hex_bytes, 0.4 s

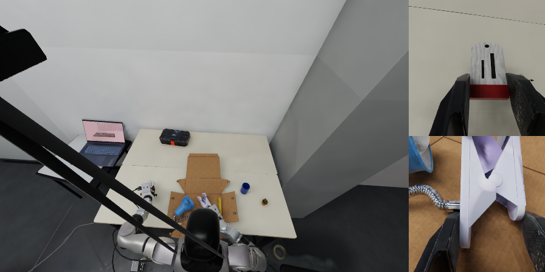R 26 1013 337, -49 46 74, 84 1 55, 51. L -355 968 458, -18 44 88, 98 1 19, 33. Camera 1034, 0 72 69, 100 0 0

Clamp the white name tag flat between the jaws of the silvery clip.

80080080080080080072CA20B077B0556A00958FFF
